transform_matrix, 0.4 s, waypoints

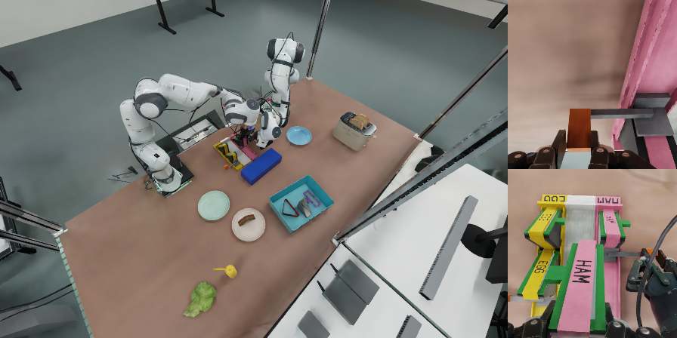R 174 -6 212, -27 2 -96, 5 100 1, 45. L 94 129 68, -70 4 -71, -5 -100 0, 24. Camera 871 -572 1204, -40 38 -83, 68 73 0
right matrix: -0.963 0.053 -0.265 0.174 0.049 0.999 0.020 -0.006 0.266 0.007 -0.964 0.212; gripper: 0.045
left matrix: 0.708 -0.049 -0.704 0.094 -0.032 -0.999 0.037 0.129 -0.705 -0.004 -0.709 0.068; gripper: 0.024

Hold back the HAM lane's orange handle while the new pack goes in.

right matrix: -0.962 0.037 -0.271 0.174 0.038 0.999 0.002 0.017 0.271 -0.009 -0.963 0.188; gripper: 0.005
left matrix: 0.707 -0.049 -0.706 0.167 -0.036 -0.999 0.033 0.127 -0.706 0.002 -0.708 0.065; gripper: 0.000
